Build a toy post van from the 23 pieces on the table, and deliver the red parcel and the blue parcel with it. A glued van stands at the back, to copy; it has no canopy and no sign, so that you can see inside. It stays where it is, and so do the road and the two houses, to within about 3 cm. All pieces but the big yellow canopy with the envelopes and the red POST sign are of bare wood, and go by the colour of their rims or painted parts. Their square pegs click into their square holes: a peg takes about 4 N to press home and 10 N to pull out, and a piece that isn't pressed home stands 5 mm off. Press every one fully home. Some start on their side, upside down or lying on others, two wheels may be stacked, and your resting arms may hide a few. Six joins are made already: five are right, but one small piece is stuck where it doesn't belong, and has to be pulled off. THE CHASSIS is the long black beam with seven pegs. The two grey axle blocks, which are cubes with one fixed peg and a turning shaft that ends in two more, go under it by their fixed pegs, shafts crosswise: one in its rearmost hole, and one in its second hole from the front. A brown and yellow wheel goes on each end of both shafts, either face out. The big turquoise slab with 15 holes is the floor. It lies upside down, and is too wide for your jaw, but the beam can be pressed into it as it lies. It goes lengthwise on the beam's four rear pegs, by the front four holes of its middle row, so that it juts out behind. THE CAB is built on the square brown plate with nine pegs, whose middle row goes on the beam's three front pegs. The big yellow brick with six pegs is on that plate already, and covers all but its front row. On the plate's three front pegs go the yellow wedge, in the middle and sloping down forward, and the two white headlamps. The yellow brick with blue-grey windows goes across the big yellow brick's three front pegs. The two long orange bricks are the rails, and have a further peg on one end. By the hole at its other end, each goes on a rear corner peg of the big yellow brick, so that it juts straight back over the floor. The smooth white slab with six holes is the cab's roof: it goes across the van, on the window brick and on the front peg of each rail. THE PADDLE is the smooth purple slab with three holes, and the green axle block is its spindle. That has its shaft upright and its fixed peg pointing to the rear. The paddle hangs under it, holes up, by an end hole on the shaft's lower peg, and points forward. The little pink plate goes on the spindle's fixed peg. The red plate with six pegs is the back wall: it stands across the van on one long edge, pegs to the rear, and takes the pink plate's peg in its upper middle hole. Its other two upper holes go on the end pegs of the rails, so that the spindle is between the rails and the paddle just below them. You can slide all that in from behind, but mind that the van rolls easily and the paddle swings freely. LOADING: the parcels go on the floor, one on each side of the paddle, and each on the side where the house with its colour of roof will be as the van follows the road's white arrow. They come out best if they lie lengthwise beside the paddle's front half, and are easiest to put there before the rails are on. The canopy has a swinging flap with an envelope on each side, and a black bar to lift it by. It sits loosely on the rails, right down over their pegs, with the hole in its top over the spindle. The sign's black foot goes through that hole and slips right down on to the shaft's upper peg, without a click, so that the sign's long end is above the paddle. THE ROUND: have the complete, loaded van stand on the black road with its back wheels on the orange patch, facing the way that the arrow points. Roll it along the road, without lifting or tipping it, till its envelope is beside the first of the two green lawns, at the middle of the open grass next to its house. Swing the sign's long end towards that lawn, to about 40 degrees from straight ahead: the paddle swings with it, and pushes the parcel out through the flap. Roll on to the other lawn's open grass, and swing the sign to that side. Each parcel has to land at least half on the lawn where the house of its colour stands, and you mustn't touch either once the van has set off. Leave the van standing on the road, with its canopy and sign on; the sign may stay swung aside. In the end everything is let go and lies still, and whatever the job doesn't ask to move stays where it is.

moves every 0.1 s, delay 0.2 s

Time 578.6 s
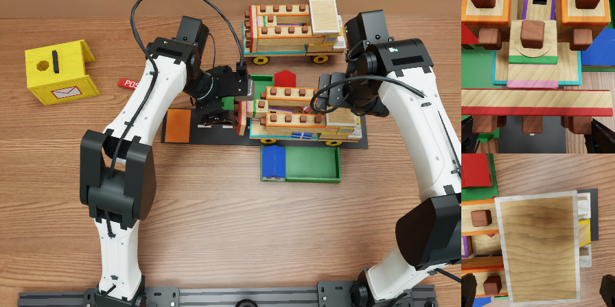C570 R556679342502597523598502480089 L501696348560580497495500400077

R491485509504530502491
R491492511502530502486
R491495511502530501490
R490496512503530501486
R490496512503530501490
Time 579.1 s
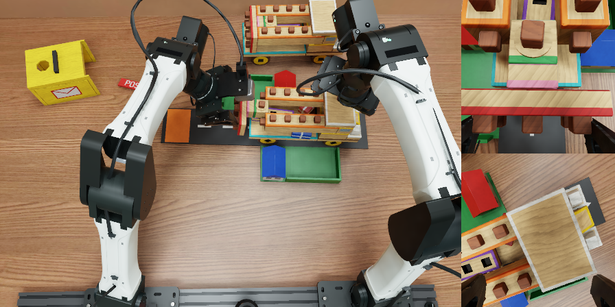C570 R552673344508597524586506449071 L501695348560580497495500400077

R490498512503530501486
R490501512504530501490
R489504511504530500495
R489504511503530500500
R490506511503530500500
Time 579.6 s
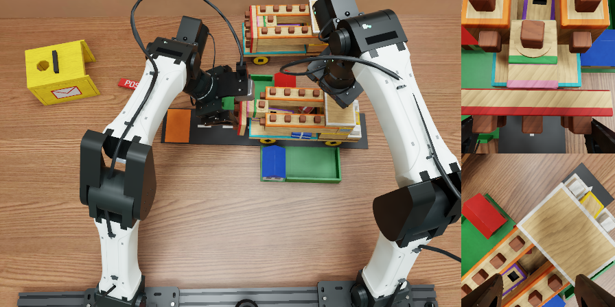C570 R548673347513597522564509423052 L501695348560580497495500400077

R490509512504530501500
R491511510504530500500
R491512509503530500500
R492514508503529500500
R493515508503526500500
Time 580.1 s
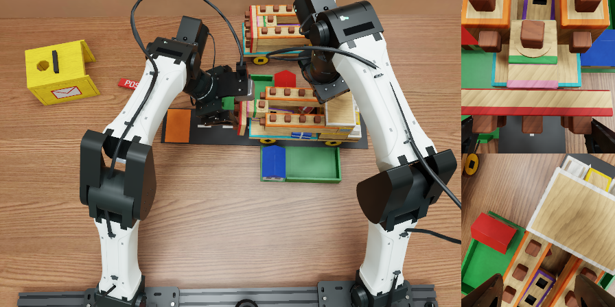C570 R544676351517597518533512407052 L501695348560580497495500400077

R495512506503522499500
R495509505503518499500
R496508504503515498500
R496509504502513498500
R497511504501512498500
